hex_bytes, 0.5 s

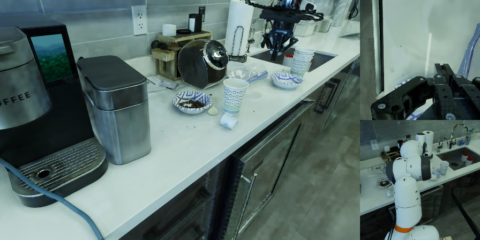R 392 247 858, -1 100 -1, -72 0 69, 8. Camera 404, 1 55 84, 100 -2 0

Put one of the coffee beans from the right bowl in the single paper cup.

B9D8B98008057F74B7FEE
